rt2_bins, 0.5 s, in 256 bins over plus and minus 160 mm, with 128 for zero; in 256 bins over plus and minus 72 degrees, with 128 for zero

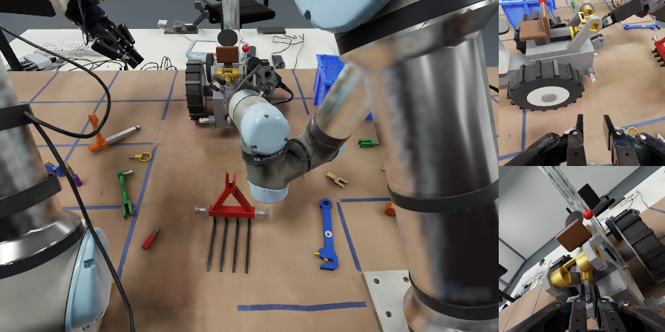R 538 12 189, 94 20 -26, 0 -79 -62, 12. L 623 255 225, -17 -66 -73, -97 23 3, 26. Camera -127 -1 562, 71 -5 -70, -5 -100 1

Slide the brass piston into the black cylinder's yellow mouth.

0 128 128 128 128 128 128 255 128 128 128 128 128 128 179
